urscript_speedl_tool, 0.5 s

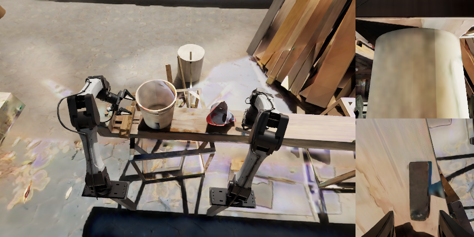R 388 870 516, 4 100 1, -35 3 -94, 42. L -257 824 614, 82 56 -4, 6 -1 100, 97. Camera 925, 1 84 54, 100 -1 0

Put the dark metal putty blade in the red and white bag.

speedl(in_tool([-0.001, 0.000, -0.001, 0.01, -0.01, 0.00]), a=5) # right
rq_move(149) # right
speedl(in_tool([-0.002, 0.001, -0.001, -0.01, 0.00, 0.02]), a=5) # left
rq_move(0) # left
